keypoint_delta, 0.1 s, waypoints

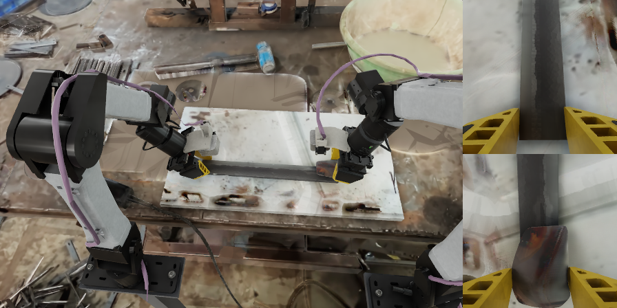R 201 647 409, -33 94 1, 11 2 99, 47. L -108 671 445, 62 79 -6, -11 1 -99, 37. Camera 703, -5 82 58, 100 7 0

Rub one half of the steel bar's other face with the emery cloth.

R500492499503501553494498465 L502500500502499536494500462
